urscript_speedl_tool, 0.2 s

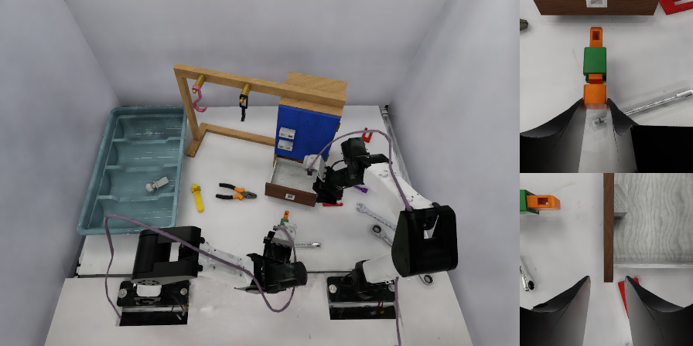R 198 837 443, -62 77 15, 25 1 97, 37. L 75 880 313, 24 34 91, 97 0 -26, 23. Camera 942, 1 85 53, 100 -1 0

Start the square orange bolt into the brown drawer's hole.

speedl(in_tool([0.001, -0.001, 0.031, 0.00, 0.00, 0.00]), a=5) # right
rq_move(152) # right
speedl(in_tool([0.000, 0.000, 0.000, 0.00, 0.00, 0.00]), a=5) # left
rq_move(255) # left
